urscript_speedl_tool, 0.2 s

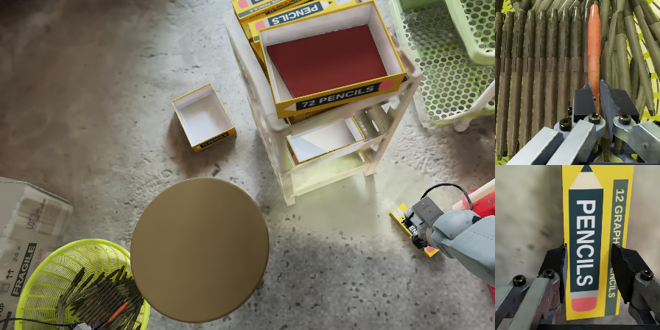R 324 1051 169, 4 99 17, 82 -12 55, 34. L -590 1048 -68, 28 86 43, 70 13 -70, 8. Camera 1071, -15 92 36, 99 16 0

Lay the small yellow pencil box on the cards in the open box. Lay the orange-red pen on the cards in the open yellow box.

speedl(in_tool([0.000, 0.000, 0.000, 0.00, 0.00, 0.00]), a=5) # right
rq_move(183) # right
speedl(in_tool([0.000, 0.000, 0.000, 0.00, 0.00, 0.00]), a=5) # left
rq_move(255) # left
